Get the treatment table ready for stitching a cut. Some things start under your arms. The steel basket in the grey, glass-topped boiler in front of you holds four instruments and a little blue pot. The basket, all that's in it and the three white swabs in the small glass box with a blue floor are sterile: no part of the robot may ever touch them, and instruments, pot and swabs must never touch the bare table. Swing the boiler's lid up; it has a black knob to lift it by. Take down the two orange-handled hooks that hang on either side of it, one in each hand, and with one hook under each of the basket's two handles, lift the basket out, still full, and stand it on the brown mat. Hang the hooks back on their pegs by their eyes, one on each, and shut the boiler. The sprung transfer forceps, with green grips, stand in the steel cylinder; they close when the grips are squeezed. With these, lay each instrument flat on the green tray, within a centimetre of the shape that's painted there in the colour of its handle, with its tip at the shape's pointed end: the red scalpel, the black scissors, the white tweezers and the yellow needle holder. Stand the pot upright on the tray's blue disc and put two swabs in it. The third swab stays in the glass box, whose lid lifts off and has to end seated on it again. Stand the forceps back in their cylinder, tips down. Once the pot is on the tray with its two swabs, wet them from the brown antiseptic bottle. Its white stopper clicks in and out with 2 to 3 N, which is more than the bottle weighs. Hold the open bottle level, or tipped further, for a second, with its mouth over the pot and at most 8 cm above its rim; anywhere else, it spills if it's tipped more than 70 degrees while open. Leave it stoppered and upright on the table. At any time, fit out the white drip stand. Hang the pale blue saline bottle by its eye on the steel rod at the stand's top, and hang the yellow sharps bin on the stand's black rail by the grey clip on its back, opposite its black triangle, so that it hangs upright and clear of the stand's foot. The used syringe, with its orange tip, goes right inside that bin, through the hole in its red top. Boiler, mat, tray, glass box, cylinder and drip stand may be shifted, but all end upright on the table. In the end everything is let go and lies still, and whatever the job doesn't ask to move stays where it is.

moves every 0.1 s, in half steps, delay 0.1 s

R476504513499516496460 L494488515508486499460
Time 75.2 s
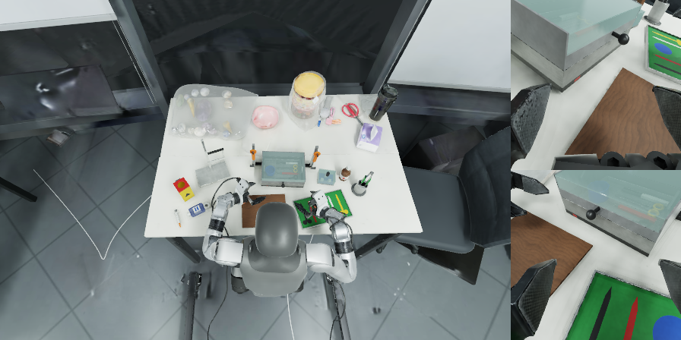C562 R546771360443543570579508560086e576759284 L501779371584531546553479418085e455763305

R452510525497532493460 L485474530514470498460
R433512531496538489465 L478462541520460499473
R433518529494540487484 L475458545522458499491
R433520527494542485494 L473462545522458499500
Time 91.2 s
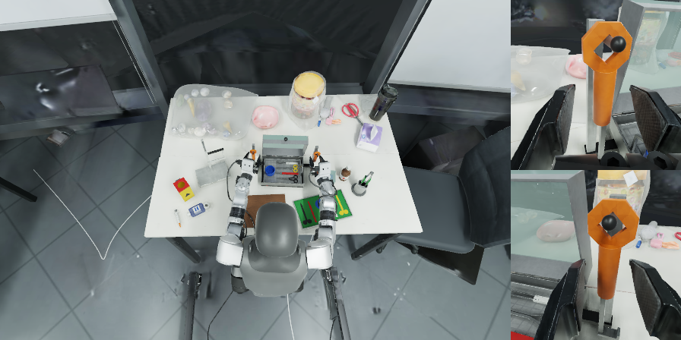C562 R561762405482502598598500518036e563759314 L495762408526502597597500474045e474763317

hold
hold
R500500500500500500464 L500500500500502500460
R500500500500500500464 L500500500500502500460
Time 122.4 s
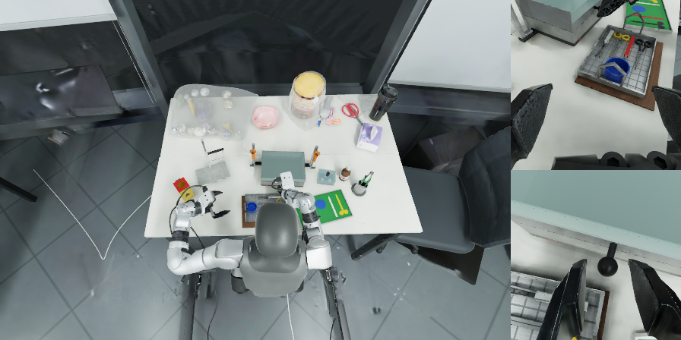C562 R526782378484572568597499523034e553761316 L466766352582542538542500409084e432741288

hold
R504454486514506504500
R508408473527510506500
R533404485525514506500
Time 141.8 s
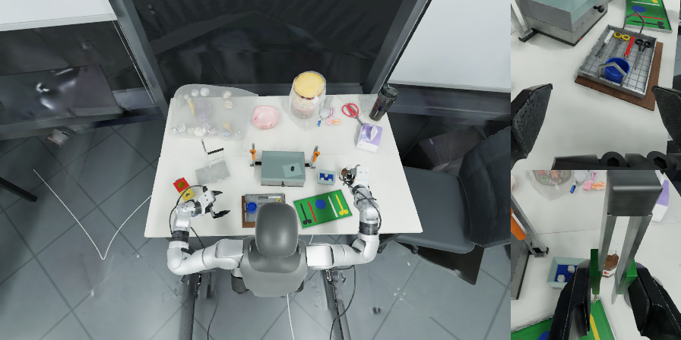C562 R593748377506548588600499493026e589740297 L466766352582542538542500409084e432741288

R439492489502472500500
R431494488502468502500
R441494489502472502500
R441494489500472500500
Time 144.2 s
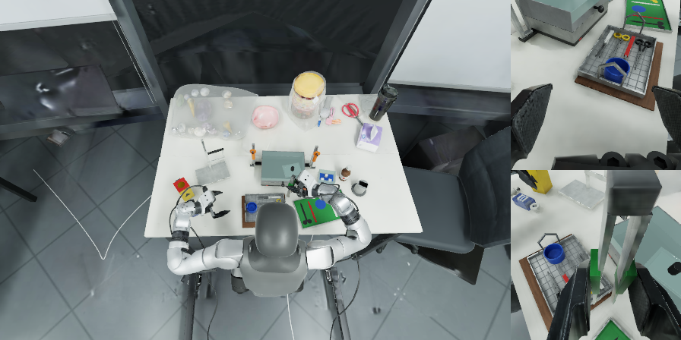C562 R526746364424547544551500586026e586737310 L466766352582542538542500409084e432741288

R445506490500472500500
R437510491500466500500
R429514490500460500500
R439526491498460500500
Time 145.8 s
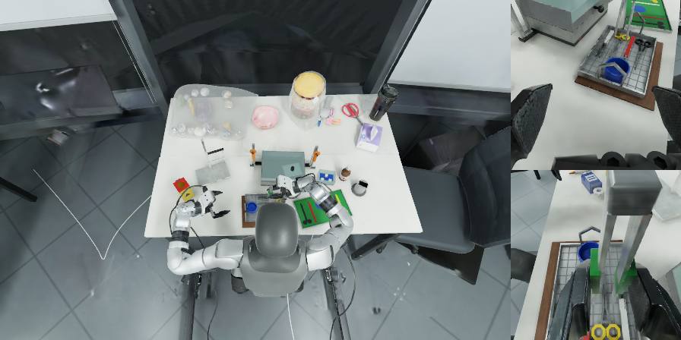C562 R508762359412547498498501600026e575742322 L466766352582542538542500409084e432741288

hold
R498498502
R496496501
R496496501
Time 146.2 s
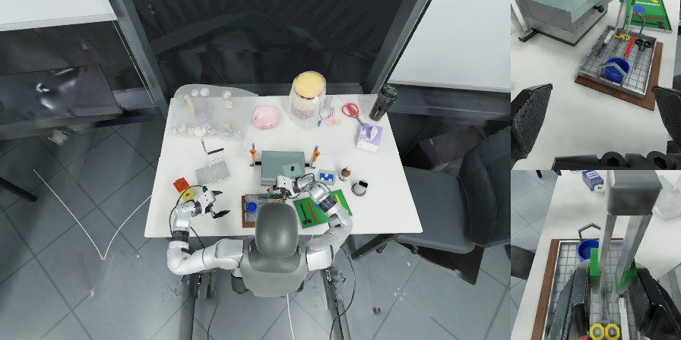C562 R508763359412547497497501600026e574742323 L466766352582542538542500409084e432741288

R498496502
hold
hold
hold
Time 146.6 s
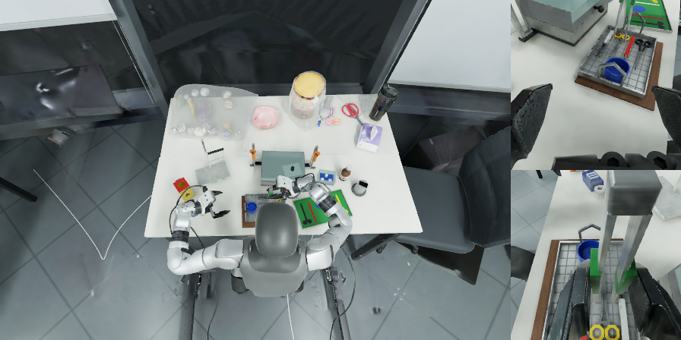C562 R508763359412547497497501600026e574743323 L466766352582542538542500409084e432741288

hold
R498506500
R498514500
R500520500
R502524500500500500500
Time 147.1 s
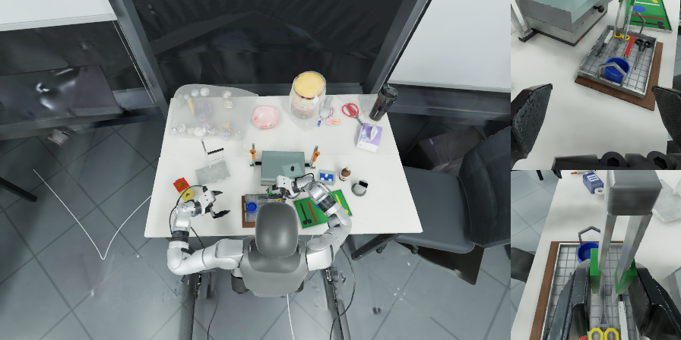C562 R507764360411546497497500600026e574743323 L466766352582542538542500409084e432741288

R502520498
R500518498
R501520496
R501520496
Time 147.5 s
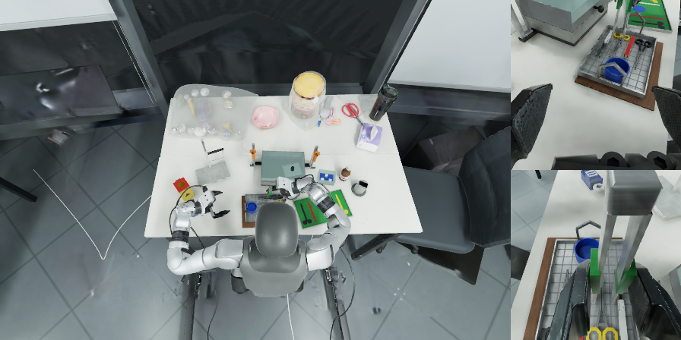C562 R507766360411546497497499600026e573744322 L466766352582542538542500409084e432741288

R502514498
R502510498
R501508496
R501506496
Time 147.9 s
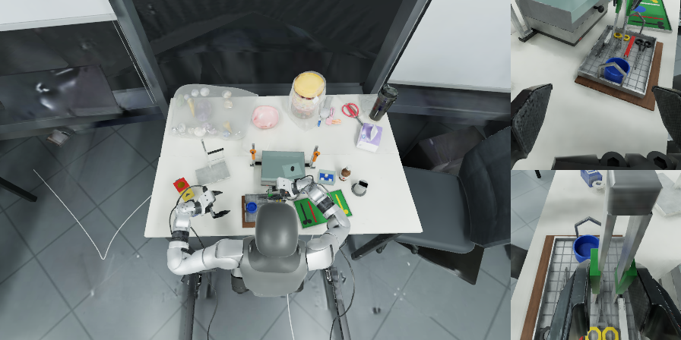C562 R507768360411546498497499600026e573745322 L466766352582542538542500409084e432741288

R501506496
R501506496
R501504496
hold
hold
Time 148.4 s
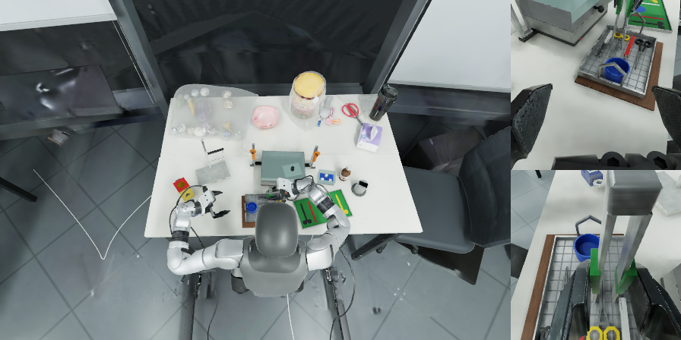C562 R507768360411546497497500600026e573745322 L466766352582542538542500409084e432741288

hold
R500500500500500500490
hold
R500500500500502500476
R500500500500502500478
R500500500500500500480
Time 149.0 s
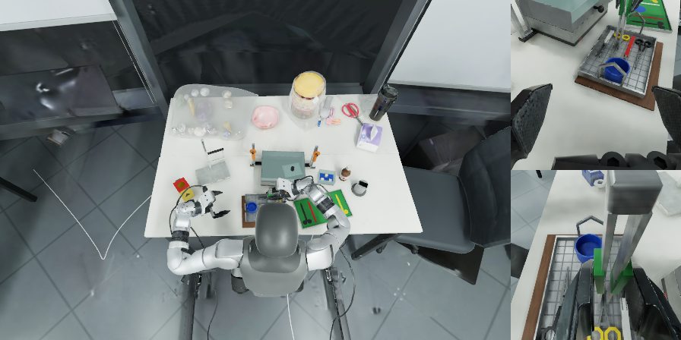C562 R507768359411546497497500600021e573745322 L466766352582542538542500409084e432741288

R502500500500500500480
R502500502500500500480
hold
hold
hold
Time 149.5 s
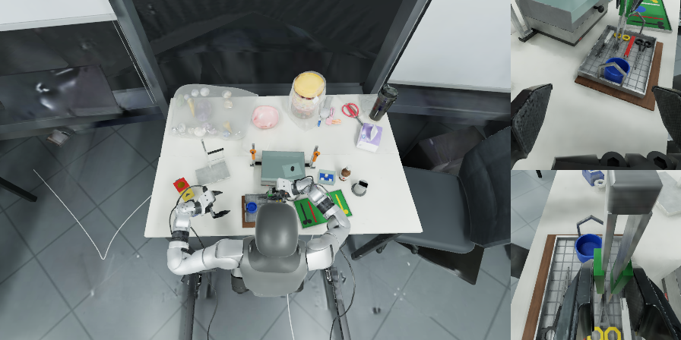C562 R507768359411546497496500600021e573745322 L466766352582542538542500409084e432741288

hold
R500470500
R500440500
R496398497500510502490
R494374499499520504490
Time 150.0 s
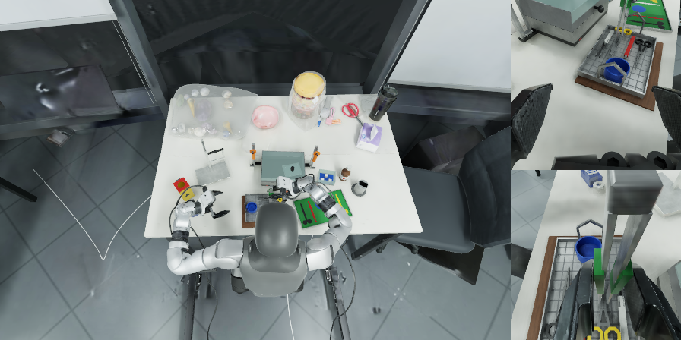C562 R508763360412548499498500600021e575742322 L466766352582542538542500409084e432741288

R521388495499532504490
R549410495497540504490
R573450499500540502490
R573478497499532504490
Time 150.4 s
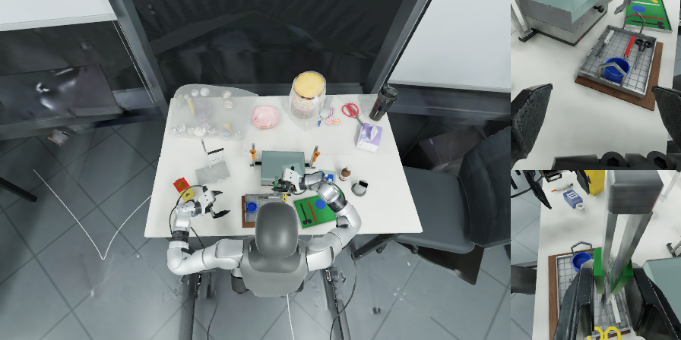C562 R514746361414547517519500598021e580735320 L466766352582542538542500409084e432741288

R573496501502528502490
R574496505506528503490
R574498505506528503490
R578500505506528503490
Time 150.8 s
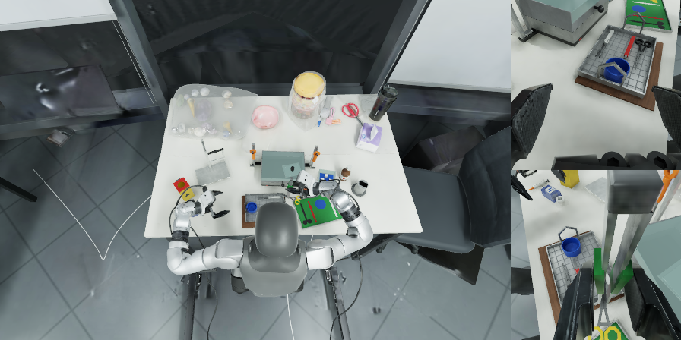C562 R528747361419548532538502593021e587734309 L466766352582542538542500409084e432741288

R552492506508518503490e512506459
R553492508508518503490e508506461
R564498507508524501490
R586508509504530499490
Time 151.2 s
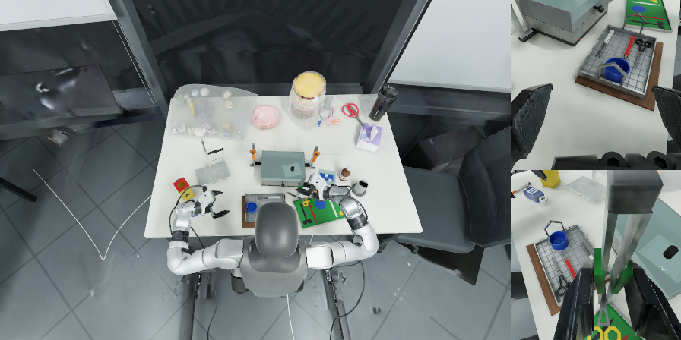C562 R539748361423546543550503587021e590735301 L466766352582542538542500409084e432741288

R559498509506522499490
R561496511506520499490
R570504508504524499490
R588510507504530499490
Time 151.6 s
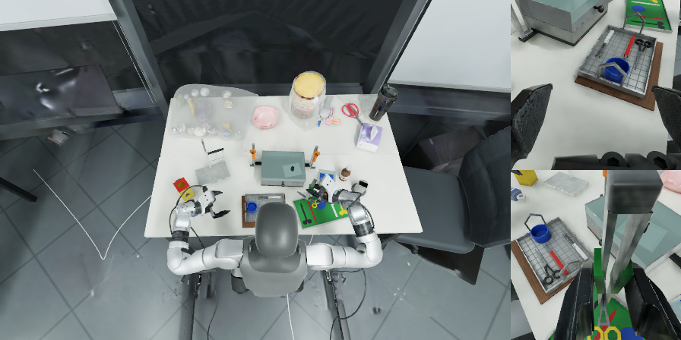C562 R550750361429546554562503579021e591735293 L466766352582542538542500409084e432741288

R564504507507522497490
R564500507507520497490
R570504506504524499490
R586512505502530498490
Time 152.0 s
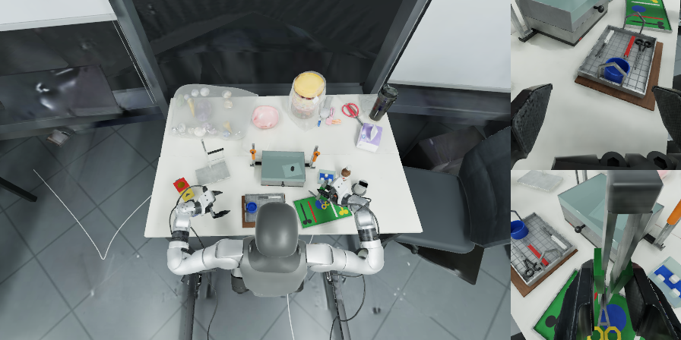C562 R562752362438546564573502569021e591736288 L466766352582542538542500409084e432741288

R562506505502522498490
R564508505503522496490
R572512503502526498490
R587518503502530498490
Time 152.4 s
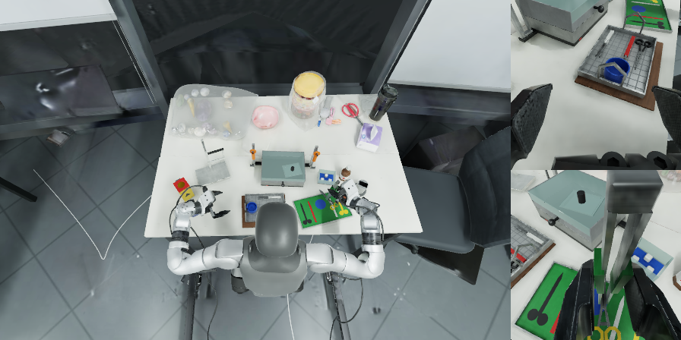C562 R573754363448546572582502557021e591737285 L466766352582542538542500409084e432741288

R585522502503534496490
R574526503501536496490
R561524501501532496490
R536528499501524496490
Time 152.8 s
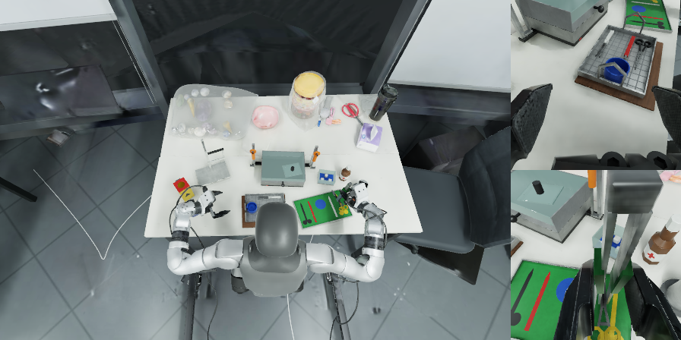C562 R586759363463545581592502540021e590739283 L466766352582542538542500409084e432741288

R521532497498518498490
R508532497498512498490
R502528498499508496490
R501524496499506496490
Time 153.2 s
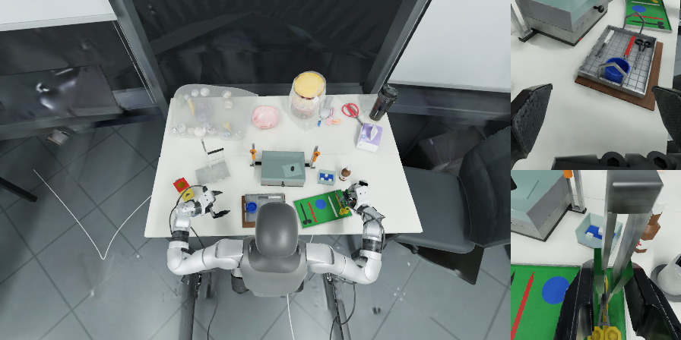C562 R590764364473545585596503530021e588742281 L466766352582542538542500409084e432741288

R501520496501506496490
R501516496501504496490
R500518498
R500518498
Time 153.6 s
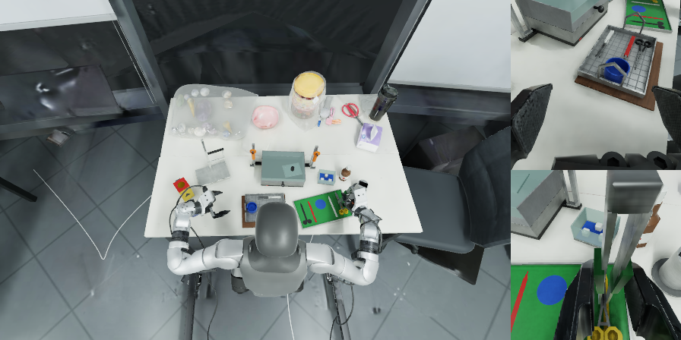C562 R590767364476545586597502526021e587744281 L466766352582542538542500409084e432741288

R501516496
R503508496
hold
R502502498
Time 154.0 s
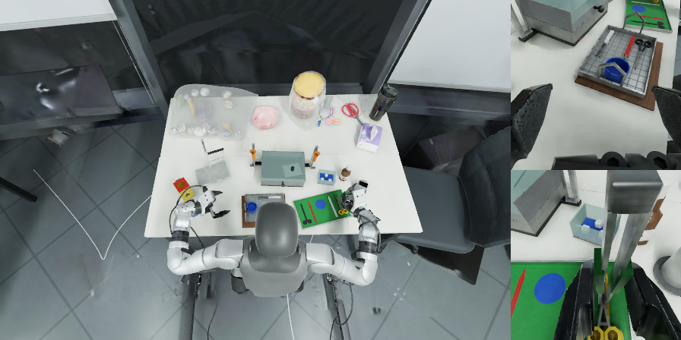C562 R590769364476545586597501526021e587745280 L466766352582542538542500409084e432741288

hold
hold
hold
hold
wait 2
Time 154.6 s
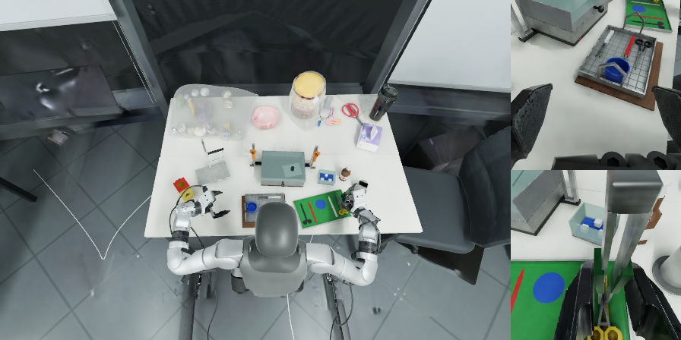C562 R590769363477546586597501526021e587745280 L466766352582542538542500409084e432741288

hold
R500500498500500500509
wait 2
R500498502500500500509
hold
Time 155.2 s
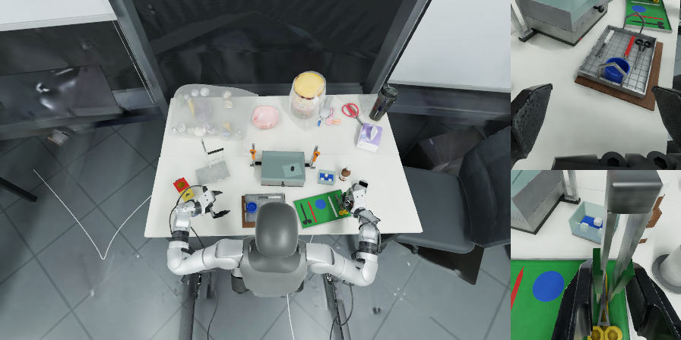C562 R590769363477546586597501526023e587745280 L466766352582542538542500409084e432741288

hold
R500500500500500500509
hold
R500470500500496500500
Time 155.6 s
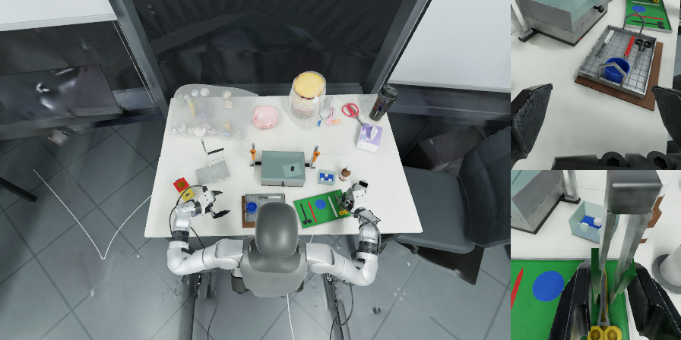C562 R590769363477546586597500526025e587744280 L466766352582542538542500409084e432741288

R498440500500492500500
R484432500500478502500
R470444500499466504500
R449466501499462504500
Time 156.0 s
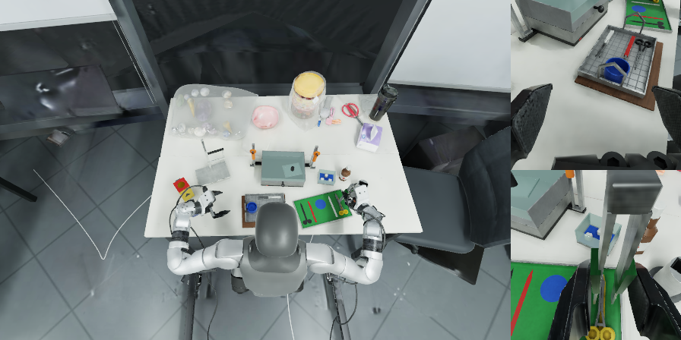C562 R589760363470547583594498535026e589740282 L466766352582542538542500409084e432741288

R431480502499462504500
R436492499499472504500
R429496500499472504500
R423496501500472502500
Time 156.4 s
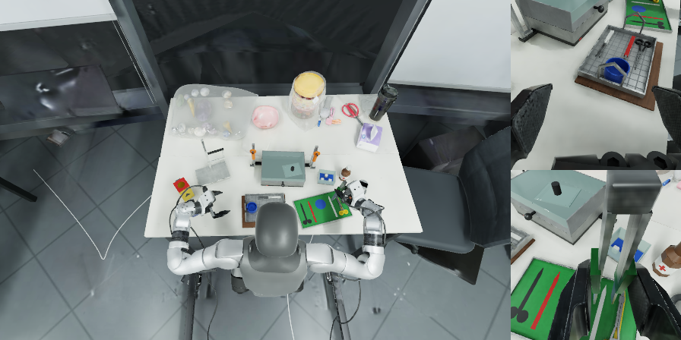C562 R579756364454546576585499553026e591737285 L466766352582542538542500409084e432741288

R417496502498470502500
R417500500498470502500
R415504500495470503500
R417504500495470503500
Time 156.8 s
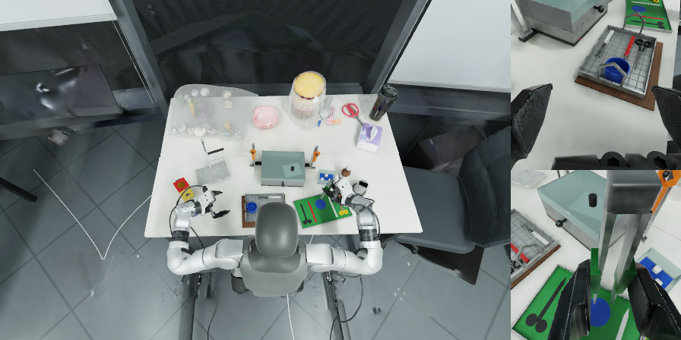C562 R565755365441546566574498567026e591737289 L466766352582542538542500409084e432741288

R417504498496470501500
R417504498496470501500
R418506496496472501500
R417508498496472501500
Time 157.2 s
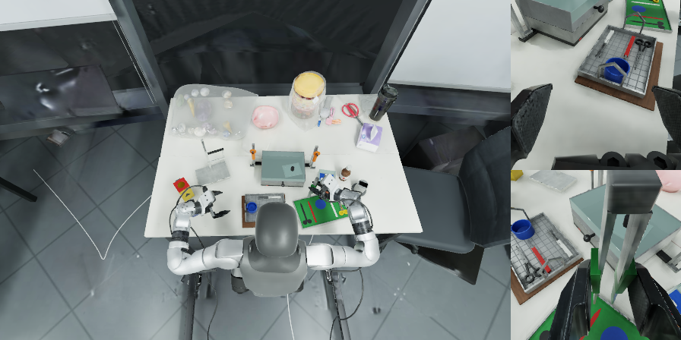C562 R550753366429545555560498580026e590738296 L466766352582542538542500409084e432741288

R417508498496470501500
R419508498496472499500
R419510498494472499500
R421508501494472499500
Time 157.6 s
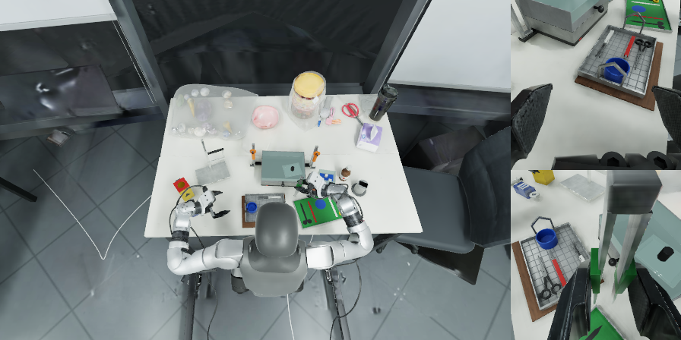C562 R535752366420545541545498589026e587739306 L466766352582542538542500409084e432741288

R421508501494470499500
R425512501494470497500
R423512501496470497500
R431512500496472497500
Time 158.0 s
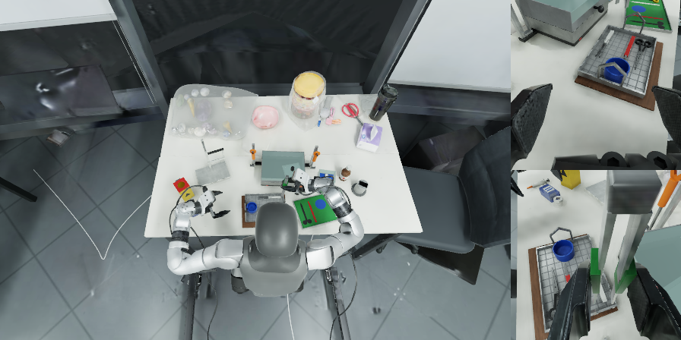C562 R521752366414545525527500596026e581740316 L466766352582542538542500409084e432741288

R443516502498470498500
R451522501498468498500
R461520502500472500500
R478526501500480500500
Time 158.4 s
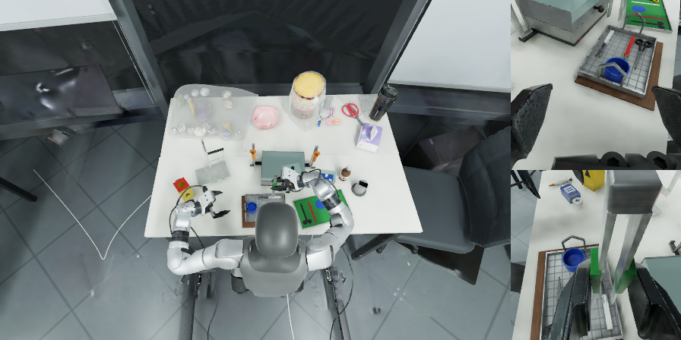C562 R511755366411546508510501600026e575740323 L466766352582542538542500409084e432741288

R490524501502486500500
R494522501502490498500
R494518499502492500500
R494518499500492500500
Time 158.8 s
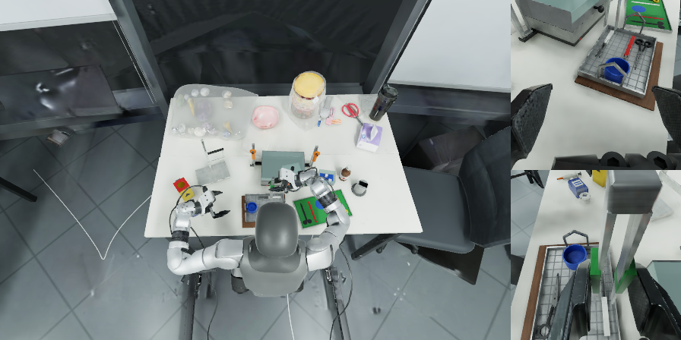C562 R510759366411546502502500600026e572741325 L466766352582542538542500409084e432741288

R494516497500492500500
R494516497500492500500
R494512497502492500500
R492508499500494502500
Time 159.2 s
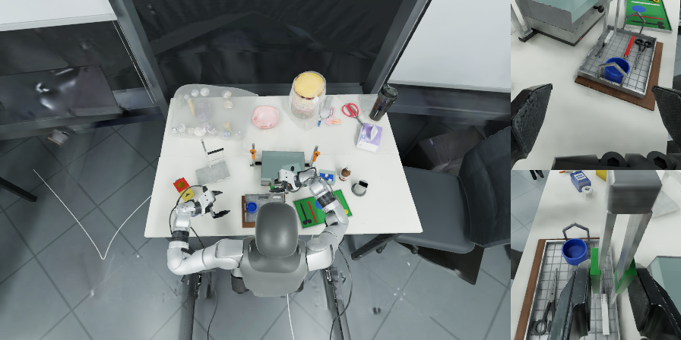C562 R510762366412547499499500600026e571742325 L466766352582542538542500409084e432741288

R492504499
R494500499
R494498497
R492498497
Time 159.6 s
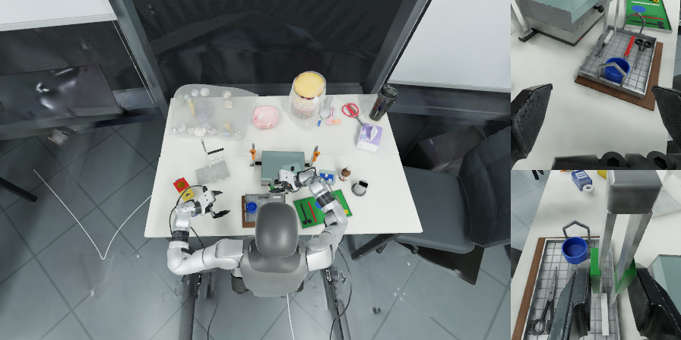C562 R510763366411546498498500600026e570743325 L466766352582542538542500409084e432741288

R494498499
R496498499
R498496500
hold
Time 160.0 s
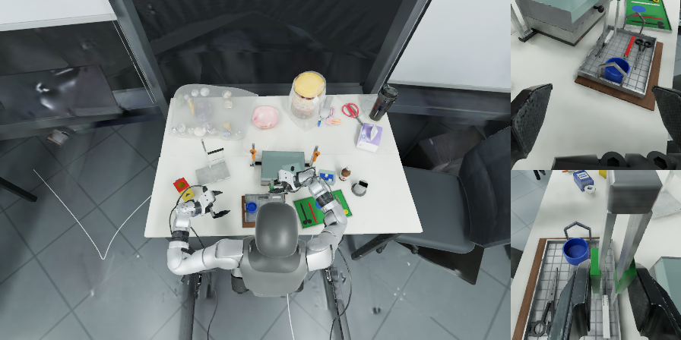C562 R509763366411546497497500600026e570743326 L466766352582542538542500409084e432741288

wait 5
R500508500
R502516500
R502520502
R502526500
R502522500
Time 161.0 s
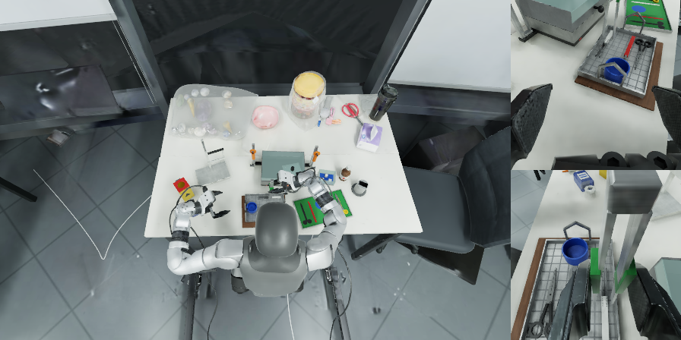C562 R509764366411546497497500600026e570743326 L466766352582542538542500409084e432741288

R502522498
R502524500
R502522498
R502516498
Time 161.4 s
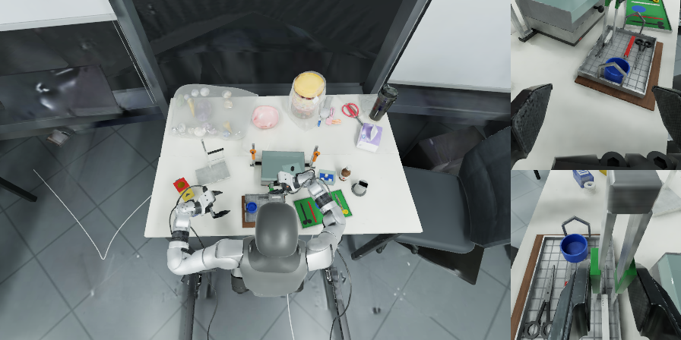C562 R509767366411545497497500600026e569744325 L466766352582542538542500409084e432741288

R502510498
R502508500
R502508498
R502508498
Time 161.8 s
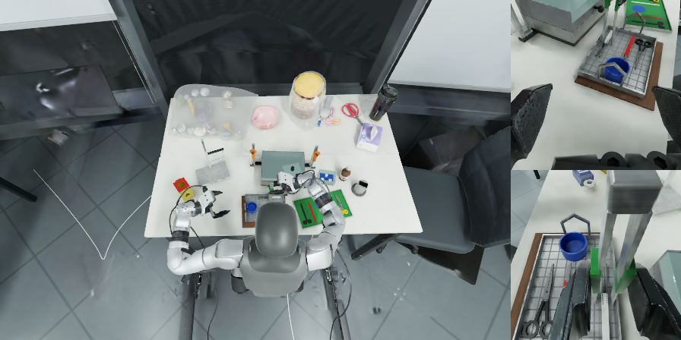C562 R509768366411546497497500600026e569745325 L466766352582542538542500409084e432741288

R500504498
hold
R500500500500500500490
hold
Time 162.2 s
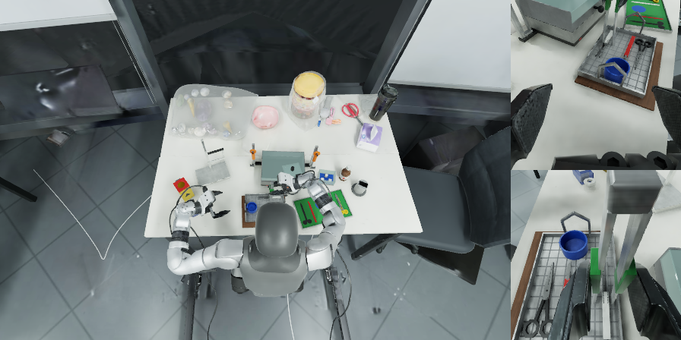C562 R509768366411546497497500600025e569745325 L466766352582542538542500409084e432741288

R500502500500500500477
R500500500500500500479
R500500500500500500480
R500500500500500500480
